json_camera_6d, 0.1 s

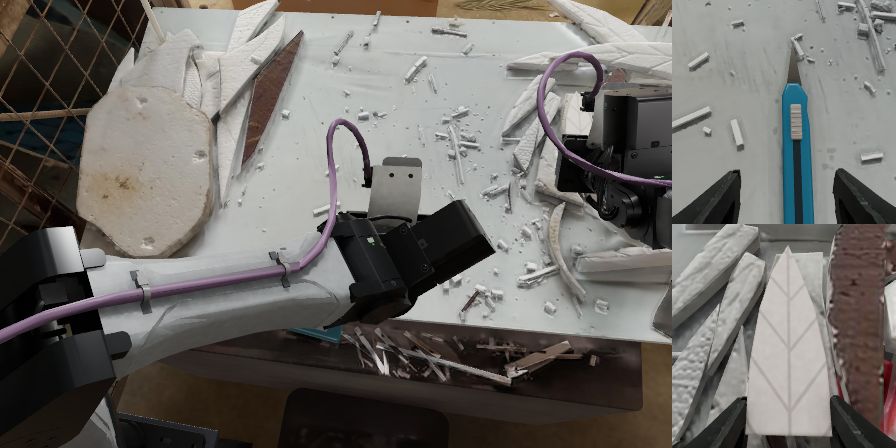R 332 -96 736, 13 -33 93, 99 6 -12, 39. L 67 2 674, 11 -30 95, 99 5 -10, 47. Camera 714, -9 -37 -92
{"right": {"position": [0.332, -0.096, 0.736], "rotation": [0.019, -0.942, -0.336, 0.991, 0.062, -0.116], "gripper": 0.039}, "left": {"position": [0.067, 0.002, 0.674], "rotation": [0.018, -0.953, -0.303, 0.994, 0.051, -0.102], "gripper": 0.047}}

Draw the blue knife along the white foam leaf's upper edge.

{"right": {"position": [0.332, -0.090, 0.741], "rotation": [0.013, -0.941, -0.337, 0.991, 0.056, -0.118], "gripper": 0.033}, "left": {"position": [0.054, 0.003, 0.650], "rotation": [0.016, -0.956, -0.292, 0.995, 0.045, -0.092], "gripper": 0.048}}
